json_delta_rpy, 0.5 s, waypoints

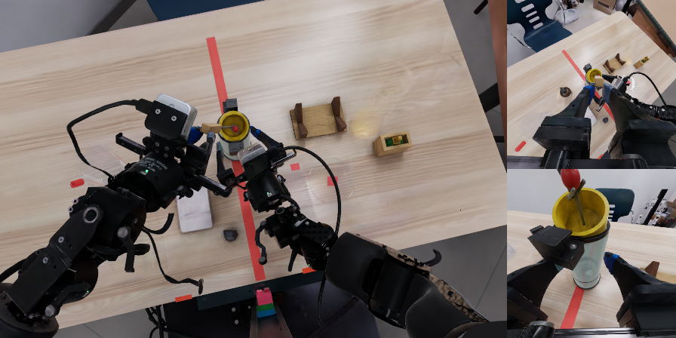R 363 0 77, 94 26 -21, 27 -96 0, 60. L 321 45 253, 57 -54 -62, -63 -77 10, 12. Camera 148 15 779, 21 -5 -98, -21 -98 1

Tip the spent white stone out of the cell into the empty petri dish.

{"right": {"position": {"x": 1.1, "y": 0.5, "z": 0.1}, "rotation": {"roll": -0.3, "pitch": 0.5, "yaw": 0.3}, "grip": 0.21}, "left": {"position": {"x": 29.3, "y": -6.3, "z": 15.0}, "rotation": {"roll": 4.7, "pitch": 8.0, "yaw": -5.7}, "grip": 0.00}}
